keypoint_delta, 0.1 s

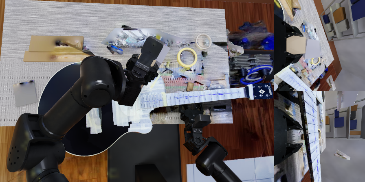R 327 848 87, 9 33 94, 100 0 -9, 53. L 92 652 190, 30 77 56, 88 -1 -47, 61. Camera 869, 9 99 13, 100 -9 0

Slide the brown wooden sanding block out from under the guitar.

R502503521507499500497498500 L500500500481500510518500490
